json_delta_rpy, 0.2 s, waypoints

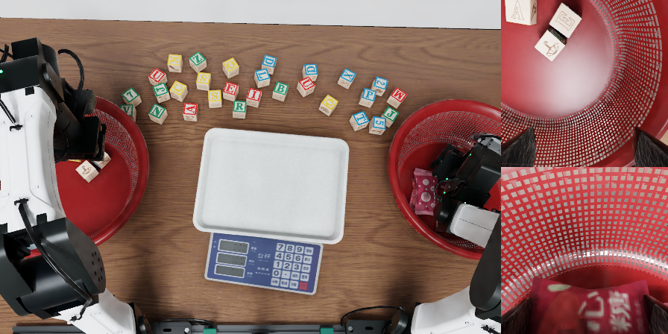R 370 -436 64, 69 -47 -55, -56 -83 0, 69. L 320 343 185, -1 0 -100, 0 -100 0, 62. Camera 27 70 913, 35 -4 -94, -1 -100 4

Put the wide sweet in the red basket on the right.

{"right": {"position": {"x": -2.6, "y": -0.1, "z": -19.6}, "rotation": {"roll": 0.6, "pitch": 2.0, "yaw": 0.0}, "grip": 0.83}, "left": {"position": {"x": 0.3, "y": 0.0, "z": 0.0}}}
